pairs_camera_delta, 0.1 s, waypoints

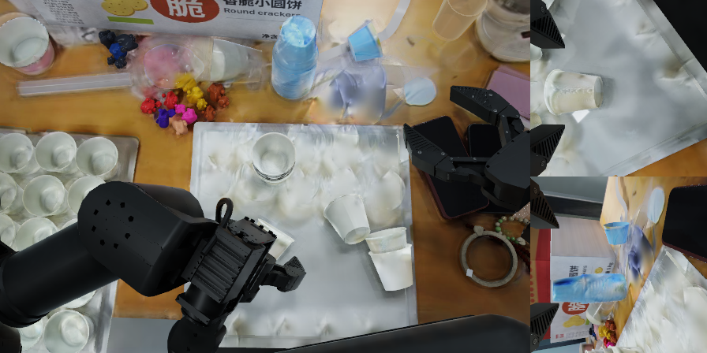R 225 -91 661, -57 -58 58, -78 61 -15, 84. L 1 105 708, 26 1 97, -83 -51 23, 86. Camera 798, 0 -24 -97

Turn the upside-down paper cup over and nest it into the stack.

R: position x=+1 y=+0 z=-1 rotation rx=-0.2 ry=+0.3 rz=+0.5 grip=+1 | L: position x=+2 y=-22 z=+1 rotation rx=-7.5 ry=-3.7 rz=+2.0 grip=+1
